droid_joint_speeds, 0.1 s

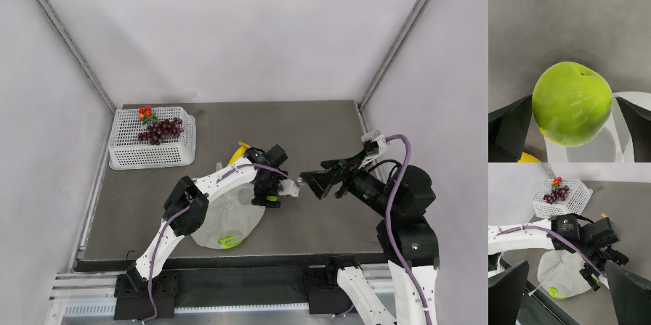R joints 4 42 71 -39 -35 19, 204 -187 409, 77 63 -14, 52 -74 -43, 87. L joints -52 136 117 -58 19 55, 288 -102 43, -13 -38 -92, -95 32 1, 86. Camera -90 -1 969, 49 -2 -87, -3 -100 1

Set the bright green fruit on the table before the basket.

[0.00, 0.00, 0.00, 0.00, 0.00, 0.00, 0.00, 0.01, 0.00, -0.01, 0.01, 0.00, 0.01, 0.05]
